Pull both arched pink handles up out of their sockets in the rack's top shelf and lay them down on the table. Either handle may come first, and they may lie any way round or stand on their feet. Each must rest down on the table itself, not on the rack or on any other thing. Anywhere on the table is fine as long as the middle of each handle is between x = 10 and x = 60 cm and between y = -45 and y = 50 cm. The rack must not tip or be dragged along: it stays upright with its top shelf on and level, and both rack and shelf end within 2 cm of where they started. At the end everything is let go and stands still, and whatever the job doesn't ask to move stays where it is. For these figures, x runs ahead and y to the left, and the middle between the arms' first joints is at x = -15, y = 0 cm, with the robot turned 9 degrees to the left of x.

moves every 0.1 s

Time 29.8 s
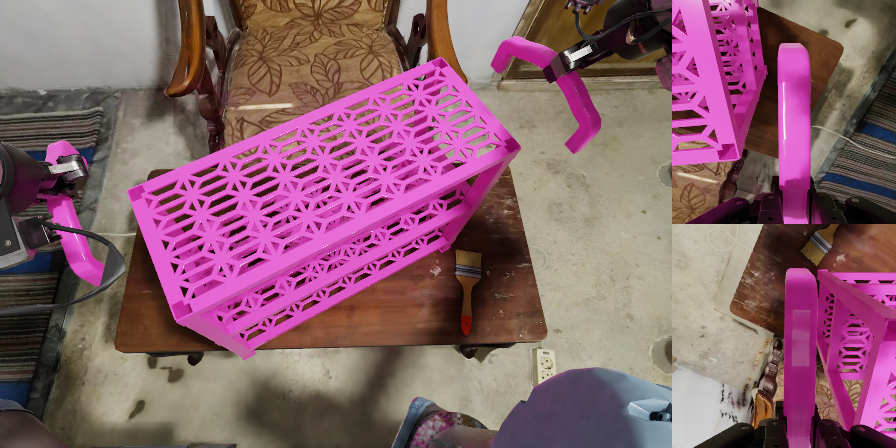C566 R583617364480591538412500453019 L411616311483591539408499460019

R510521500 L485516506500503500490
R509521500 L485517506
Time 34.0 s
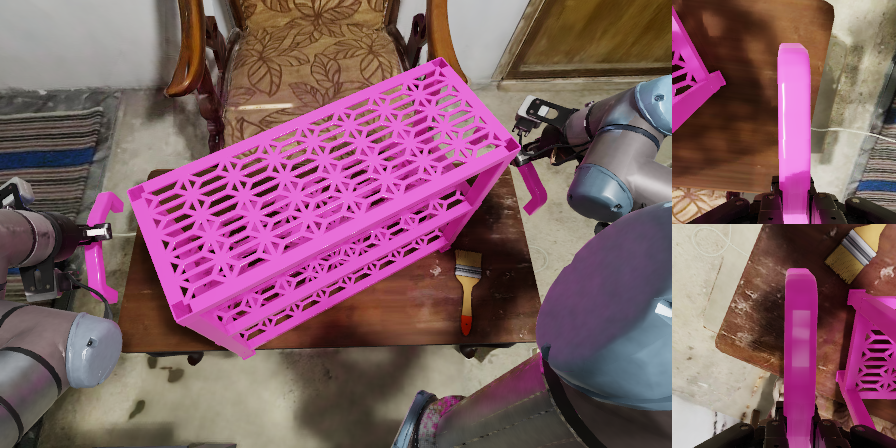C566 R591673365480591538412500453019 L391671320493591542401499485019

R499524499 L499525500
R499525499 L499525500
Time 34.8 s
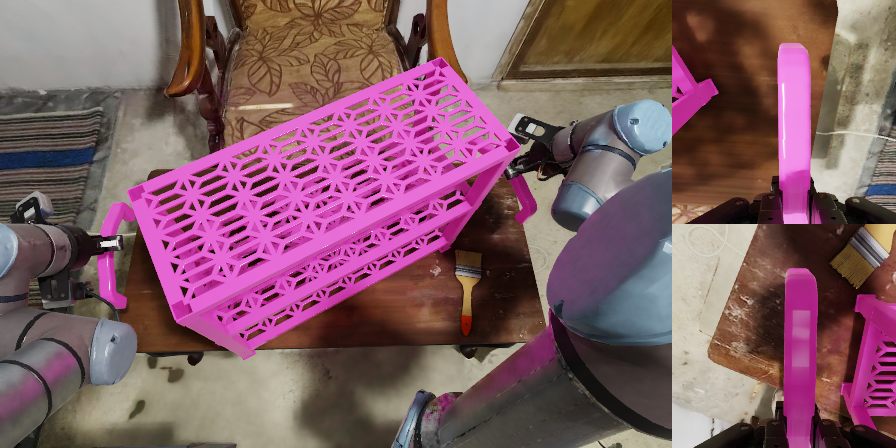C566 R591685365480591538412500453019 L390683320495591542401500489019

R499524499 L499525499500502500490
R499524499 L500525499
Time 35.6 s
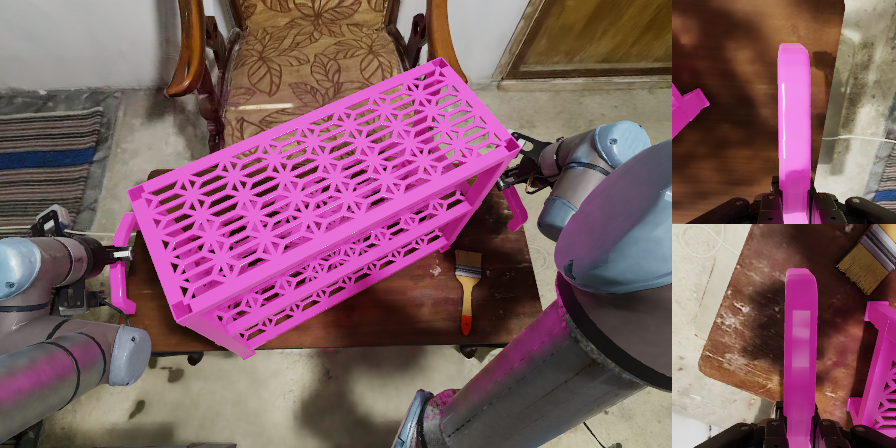C566 R591696365480591538412500453019 L390695320496591542400500492019

R499524499 L500525499
R499524499 L500525499
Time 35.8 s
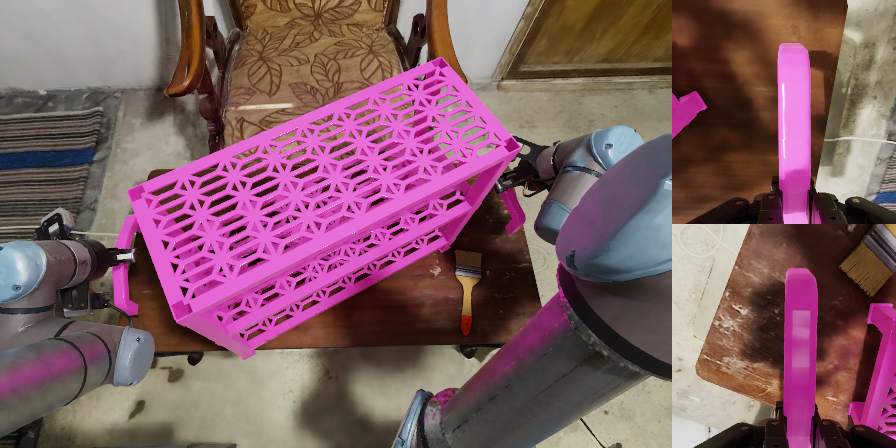C566 R591698365480591538412500453019 L390697320496591542400500492019

R499525499 L500525499
R499524498 L500525499500501500490
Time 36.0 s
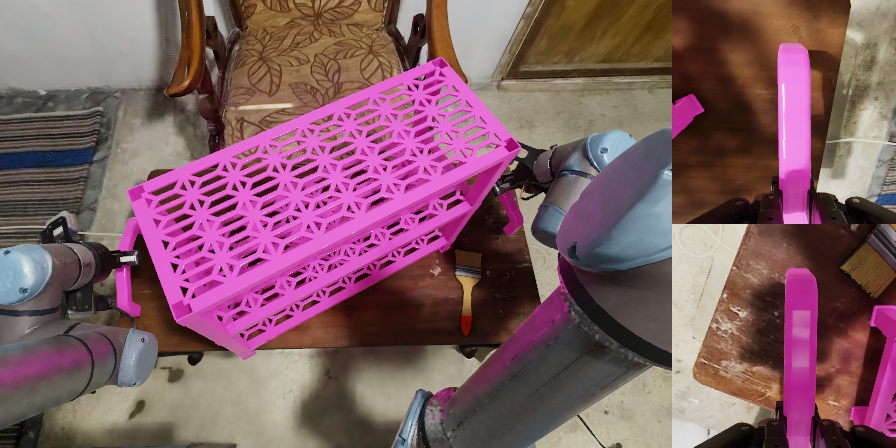C566 R591702365480591538412500453019 L390701320496591542400500492019

R499524498 L500524500
R499522498 L500522500
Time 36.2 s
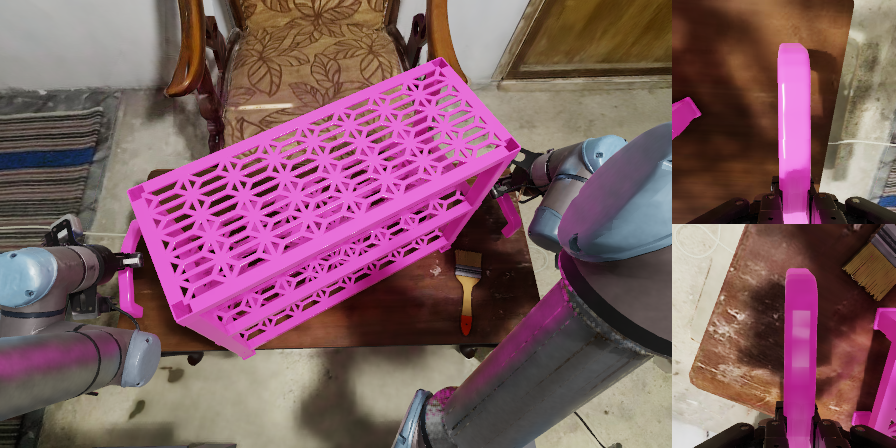C566 R591705365480591538412500453019 L390704320496591542400500492019

R499521499 L499521500
R499519499 L499519499
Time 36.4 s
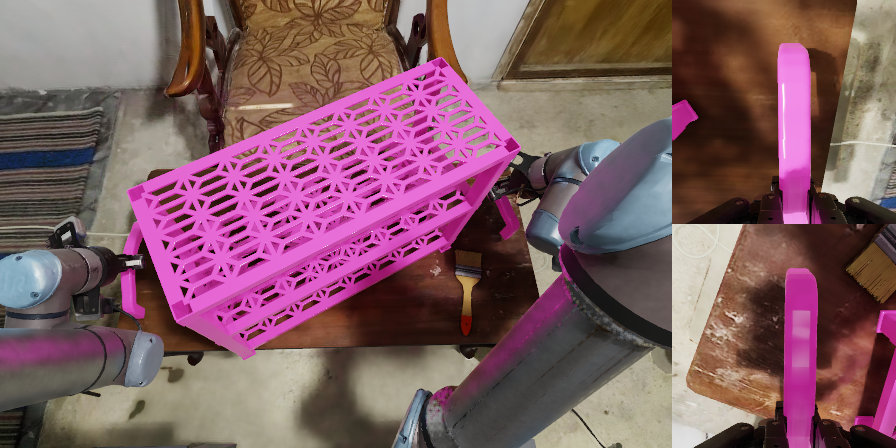C566 R591707365480591538412500453019 L390707320496591542400500493019

R499518499 L499517499
R499516499 L500516499
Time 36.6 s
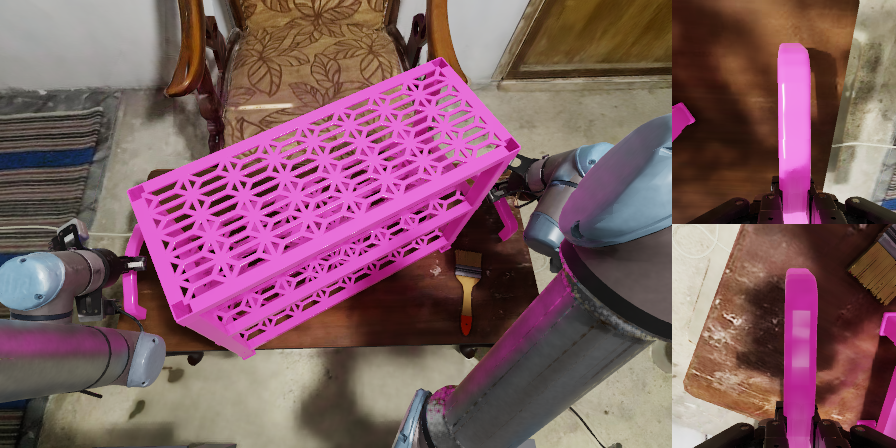C566 R591709365480591538412500453019 L390709320497591542400500493019

R499514499 L500514499
R499513499 L500513500
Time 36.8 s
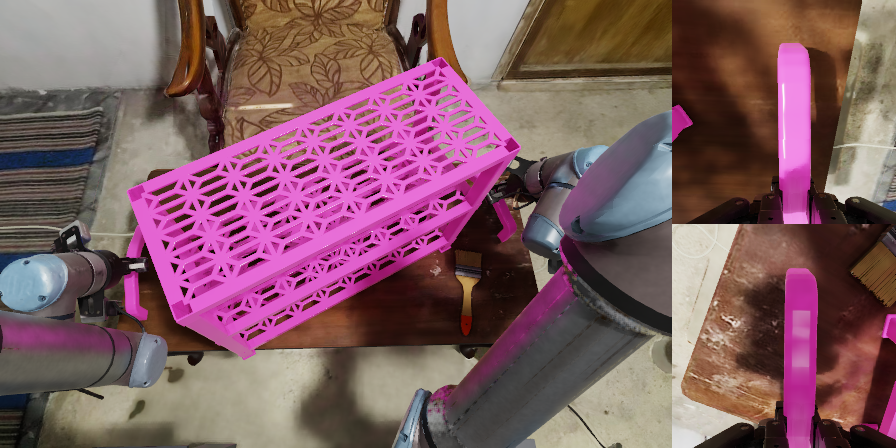C566 R591710365480591538412500453019 L390710320497591542400500493019

R499512499 L500512500
R499511499 L500510500
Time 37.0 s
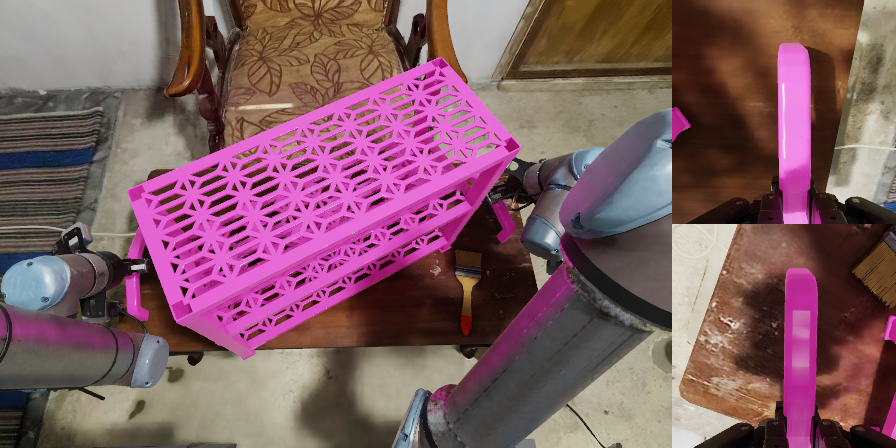C566 R591712365480591538412500453019 L390712320496591542400500493019

R499510499 L500509500
R499509499 L500508500
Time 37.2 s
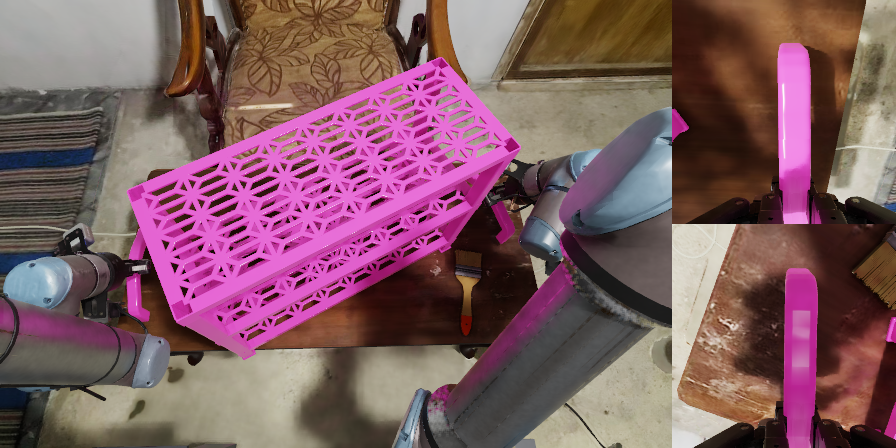C566 R591713365480591538412500453019 L390713320496591542400500493019

R499508499 L500507500
R499507499 L500507500
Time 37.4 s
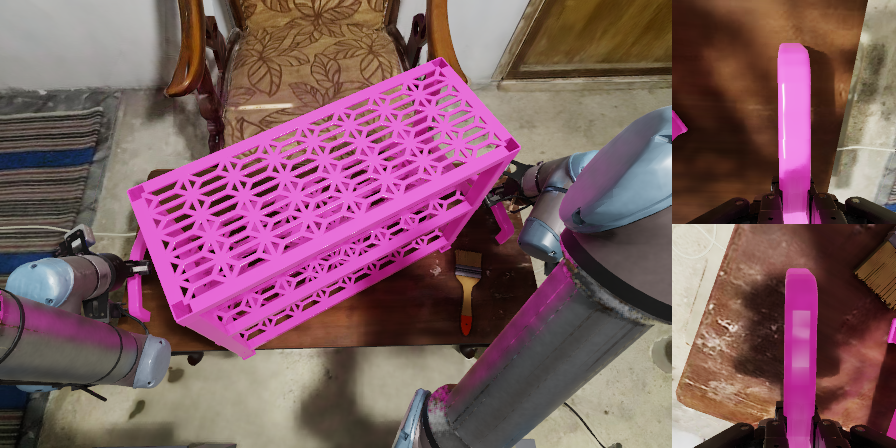C566 R591714365480591538412500453019 L390714320496591542400500493019

R499506499 L500506500
R499506499 L500505500
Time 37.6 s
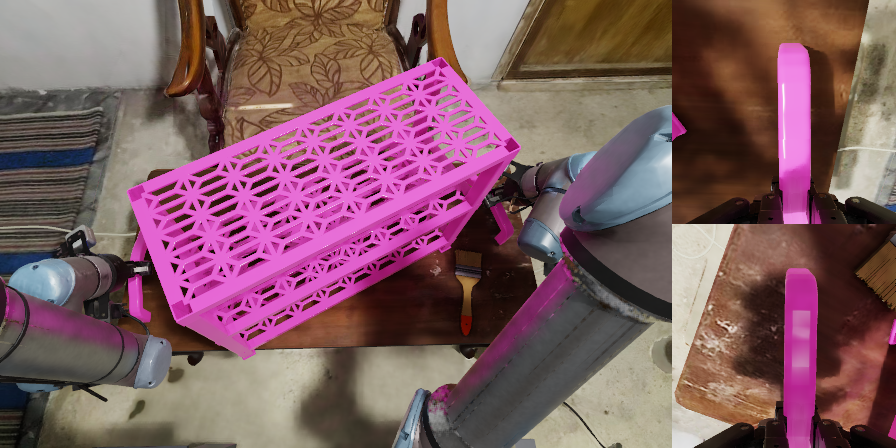C566 R591715365480591538412500453019 L390715320496591542400500493019

R499505499 L500505500
R499505499 L500504500
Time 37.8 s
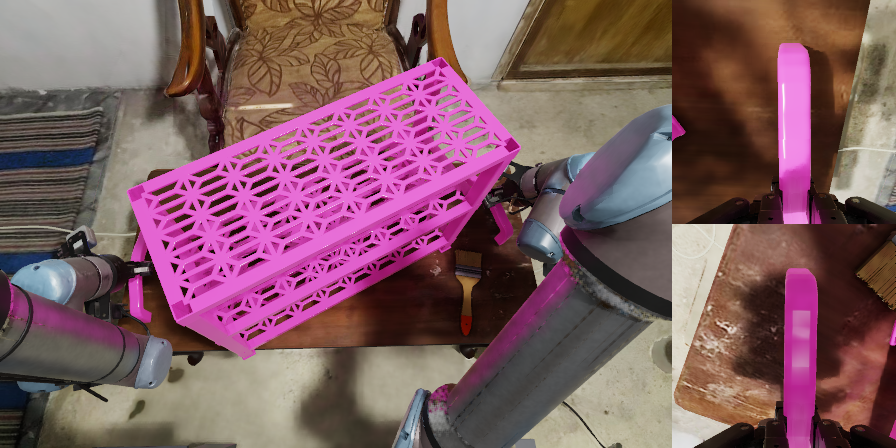C566 R591715365480591538412500453019 L390716320496591542400500493019

R499505499 L500504501
R499505499 L500504501
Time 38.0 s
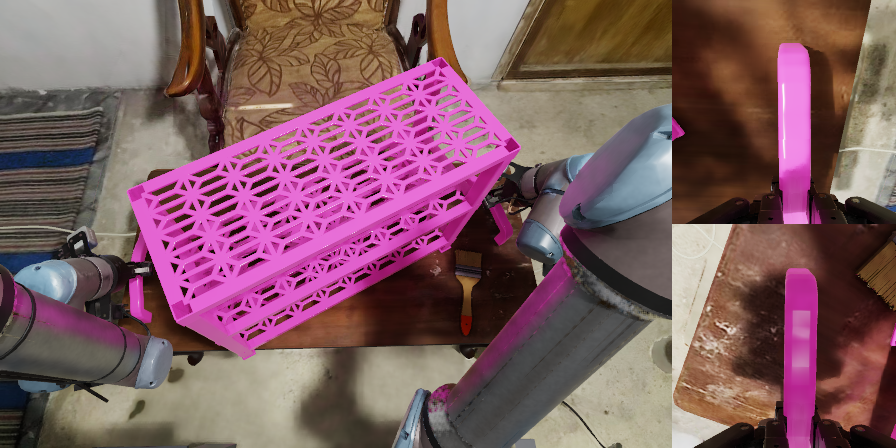C566 R591716365480591538412500453019 L390716320496591542400500493019

R499505499 L500504501
R499505499 L500504500
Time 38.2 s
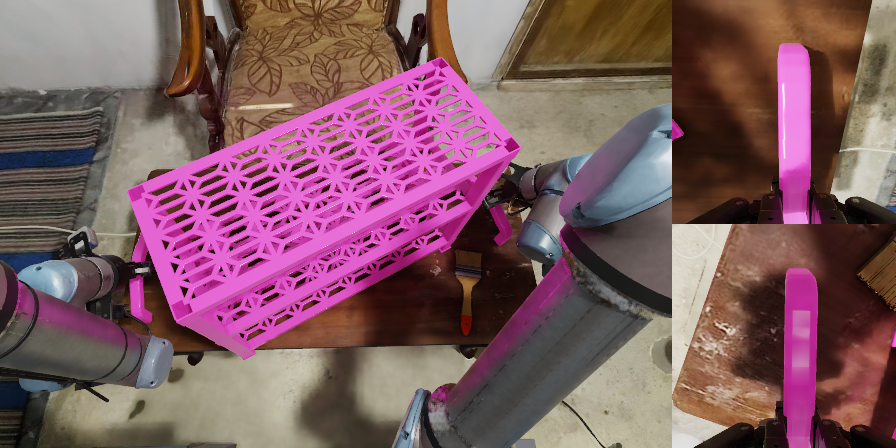C566 R591716365480591538412500453019 L390717320496591542400500493019

R499505499 L500504500
R499505499 L500504500
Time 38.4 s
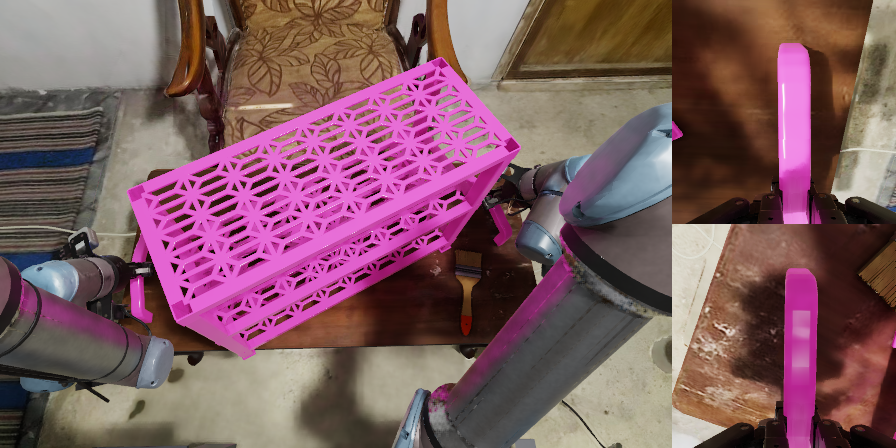C566 R591717365480591538412500453019 L390717320496591542400500493019

R499505499 L500504500
R499504499 L500504500
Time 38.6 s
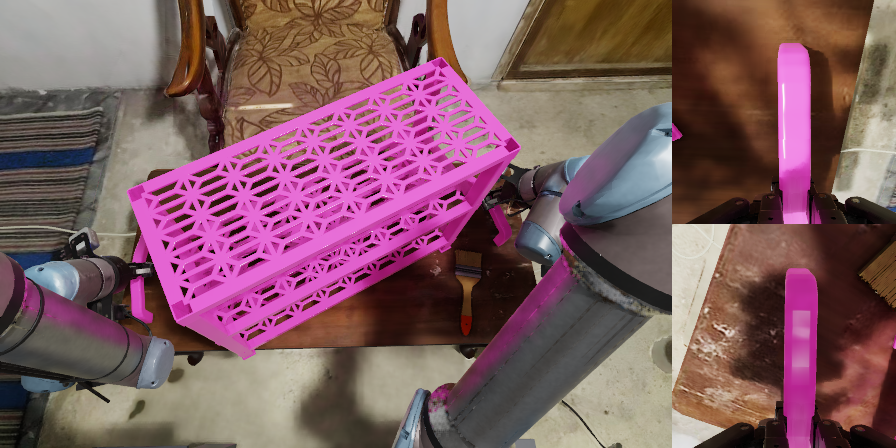C566 R591718365480591538412500453019 L390718320496591542400500493019

R499503499 L500503500
R499502499
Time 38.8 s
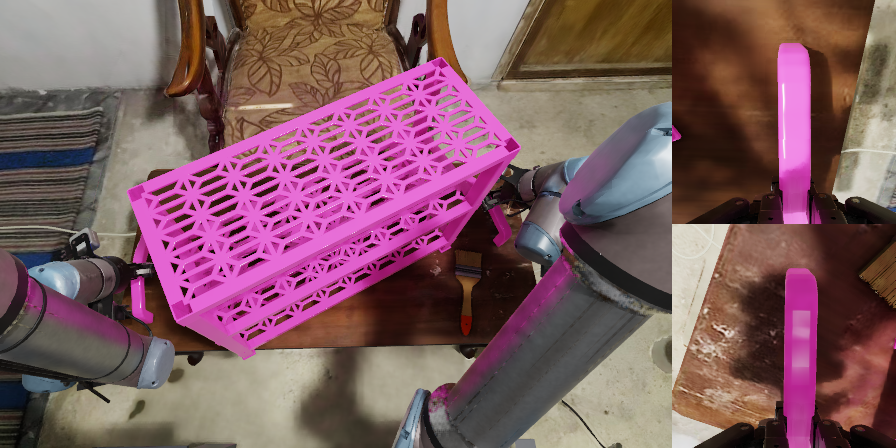C566 R591718365480591538412500453019 L390718320496591542400500493019

R499501499
hold
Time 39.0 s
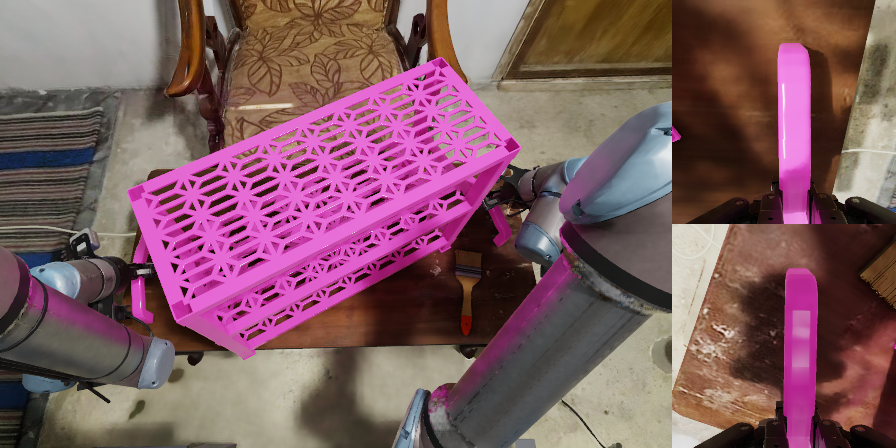C566 R591718365480591538412500453019 L390718320496591542400500493019

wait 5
R500501500
R500502500 L500501500
R500503500 L500502500
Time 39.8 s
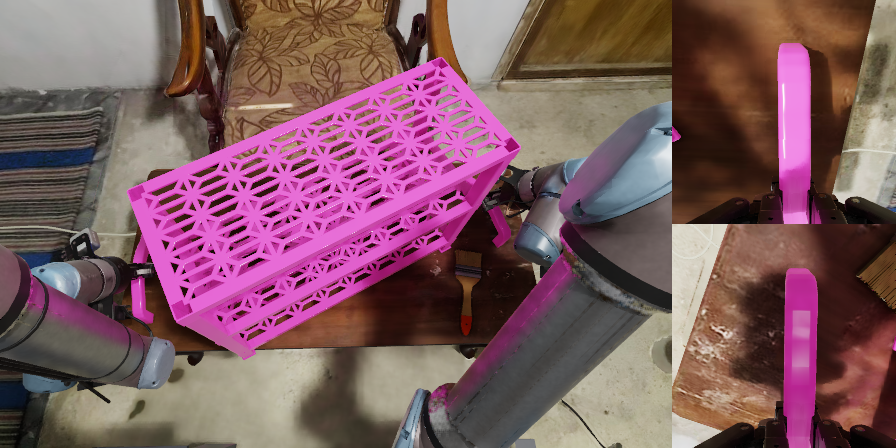C566 R590718364480591537412500453019 L390718320497591542400500493019

R500504500 L500503500
R500504500 L500504500
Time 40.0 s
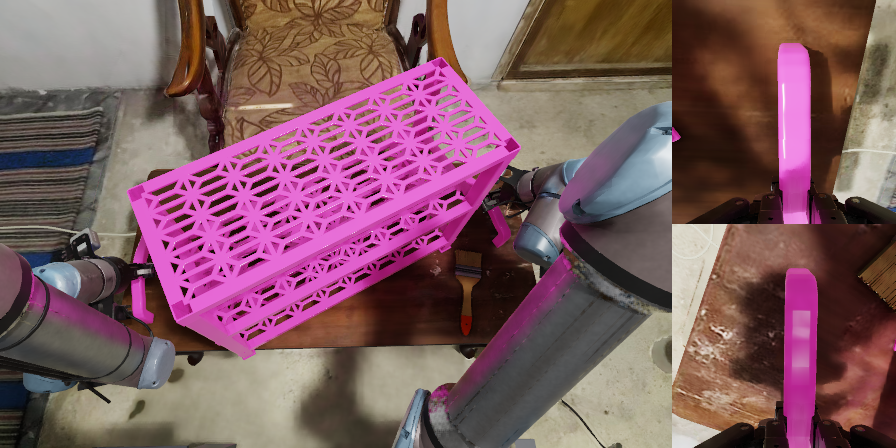C566 R590718364480591537412500453019 L390718320497591542400500493019

R500504500 L500504500
R500504500 L500504500
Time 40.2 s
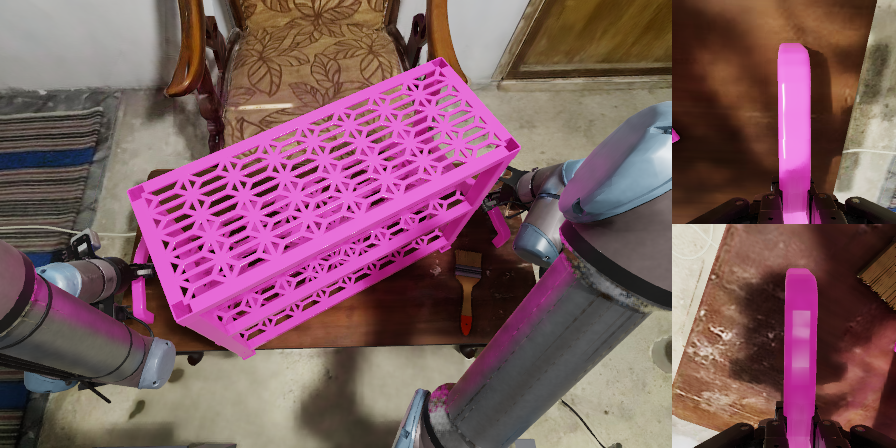C566 R590719364480591537412500453019 L390719320497591542400500493019

R500504500 L500504500
R500504500 L500504500
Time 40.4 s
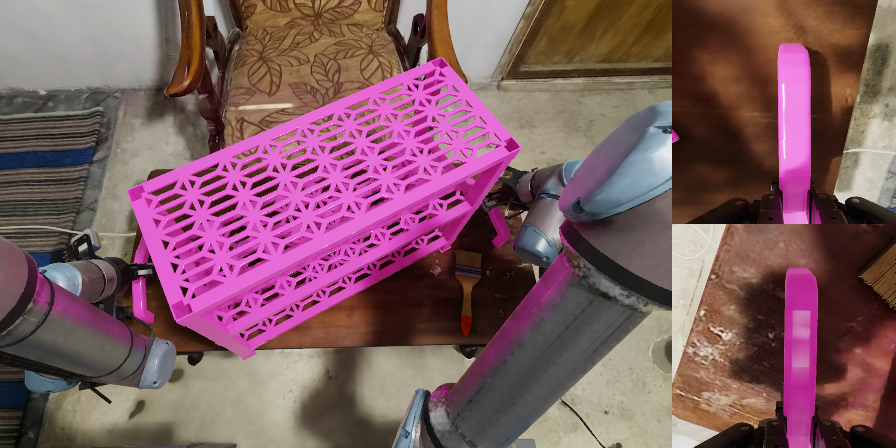C566 R590719364480591538412500453019 L390719320497591542400500493019

R500500500 L500500500
L500500500
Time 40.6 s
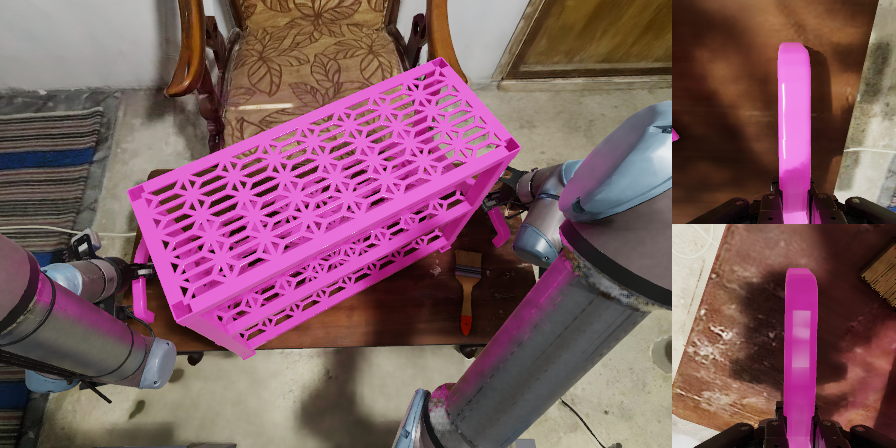C566 R590719365480590538412500453019 L390719320497590542400500493019

R500499499 L500499499
R500498499 L500498499
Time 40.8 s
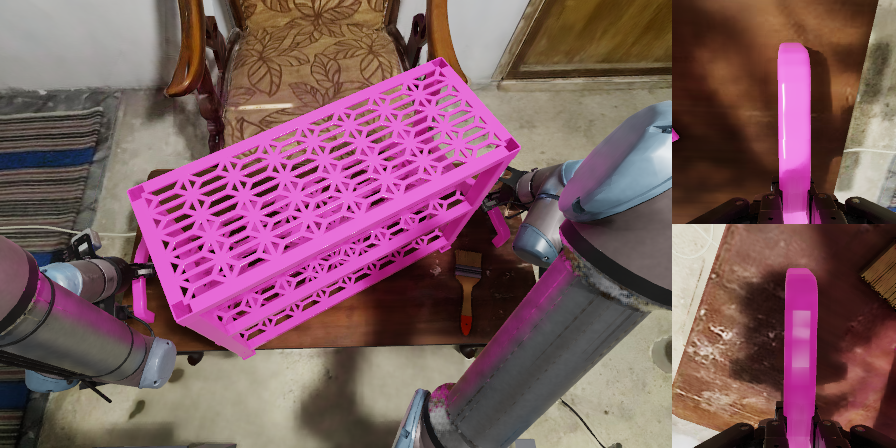C566 R590719364480590538412500453019 L390719320497591542400500493019

R500497500 L500498499
R500497500
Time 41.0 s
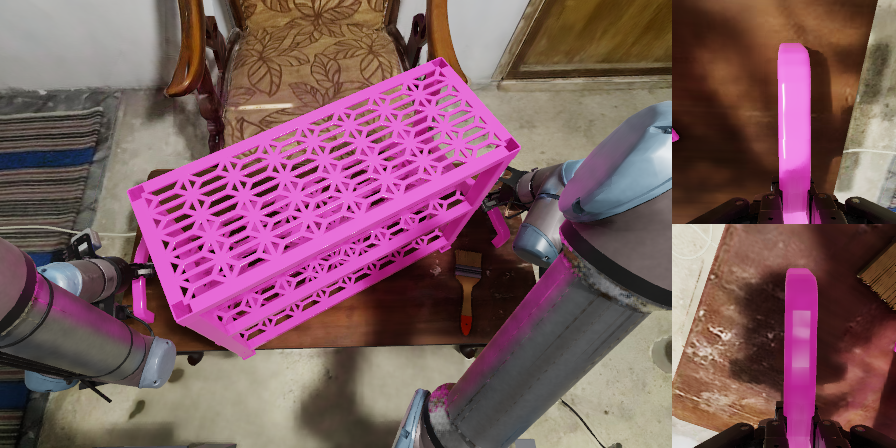C566 R590719364480591537412500453019 L390719320497591542400500493019

R501497501500500500524 L500499499501500500523
R501498501501500500524 L500499499500500500523
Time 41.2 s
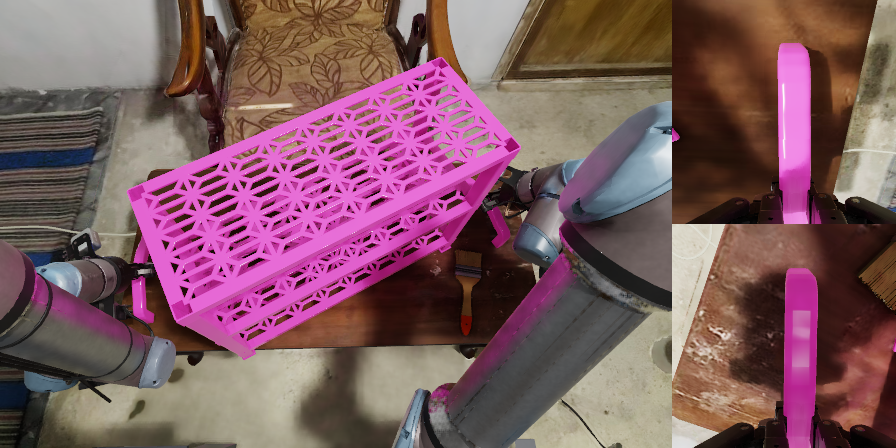C566 R590719364480591537412500453019 L390719320497591542400500493019

R501498501501500500524 L500499500501500500523
R501498501501500500524 L500500500500500500523
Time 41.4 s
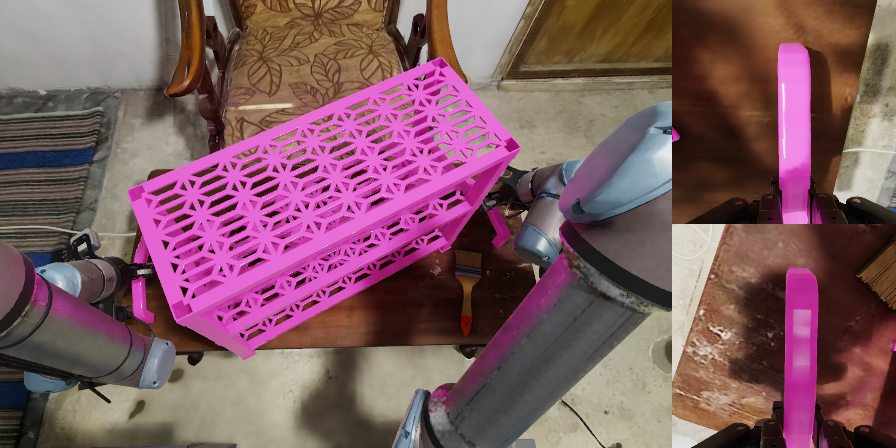C566 R590719364480590538412500453031 L390719320497591542400500493028

R501499501500500500519 L500500500500500500522
L500500500500500500507
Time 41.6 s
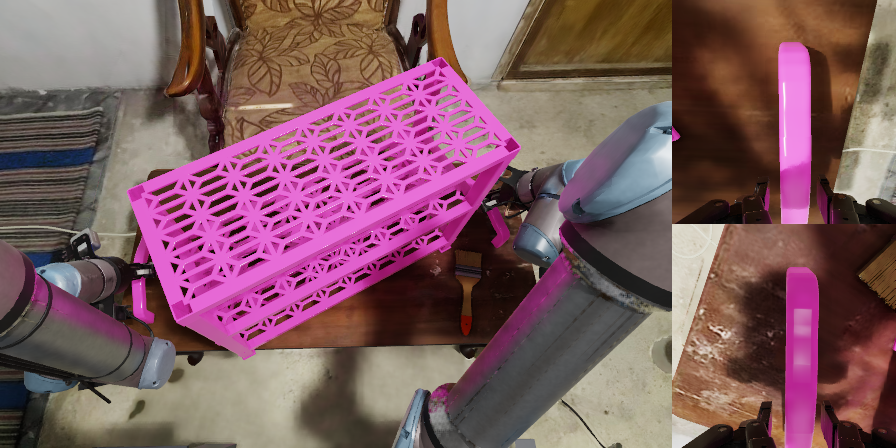C566 R590719364480590538412500453043 L390719320497591542400500493042

hold
hold
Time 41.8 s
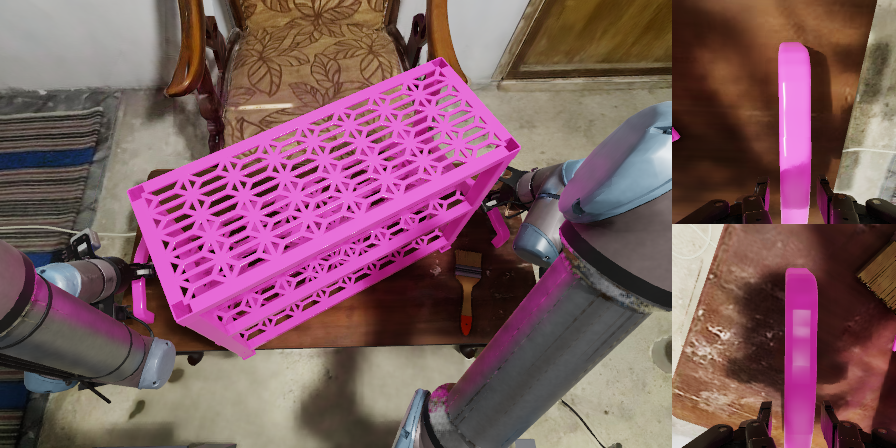C566 R590719364480591537412500453043 L390719320497591542400500493042

R502499501
R501499501
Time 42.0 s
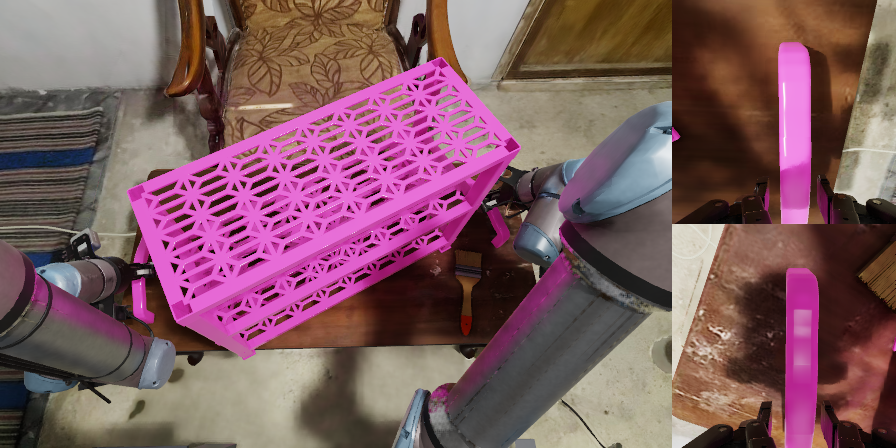C566 R590719364480591537412500453043 L390719320497591542400500493042

hold
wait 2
R500488500501500500519 L500489500500500500519
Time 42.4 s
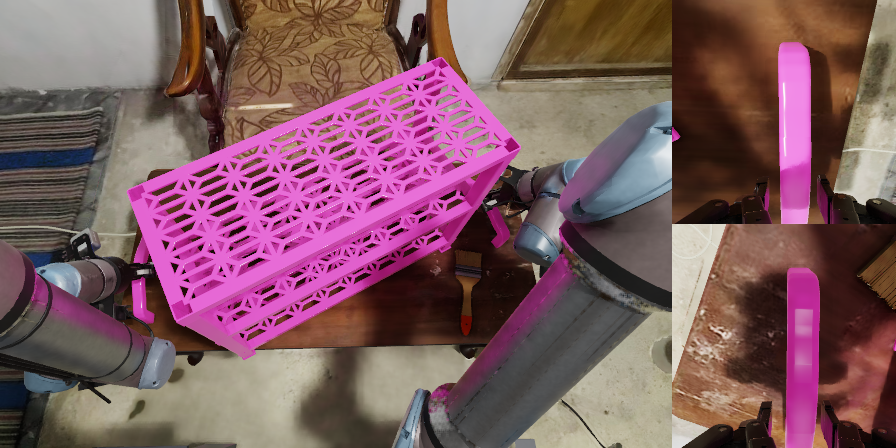C566 R590719364480591537412500453043 L390719320497591542400500493042

R500477500501500500519 L500478500500500500519
R500463500500500500536 L500464500500500500536
